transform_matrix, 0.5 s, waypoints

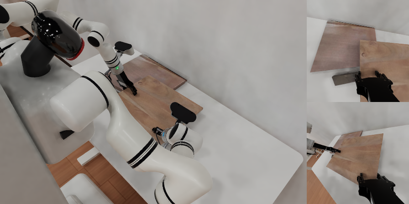R 301 -180 82, 34 51 -79, 31 -85 -42, 59. L 394 111 86, 27 -16 -95, 1 -99 17, 59. Camera -174 -562 894, 52 47 -71, 68 -73 1
right matrix: 0.886 0.312 0.343 0.301 0.101 -0.853 0.513 -0.180 0.453 -0.419 -0.787 0.082; gripper: 0.059
left matrix: 0.961 0.011 0.275 0.394 0.056 -0.986 -0.157 0.111 0.269 0.167 -0.948 0.086; gripper: 0.059

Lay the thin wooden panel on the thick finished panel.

right matrix: 0.871 0.355 0.341 0.352 0.117 -0.822 0.557 -0.105 0.478 -0.445 -0.757 0.094
left matrix: 0.934 -0.001 0.358 0.433 0.084 -0.971 -0.222 0.136 0.348 0.237 -0.907 0.096
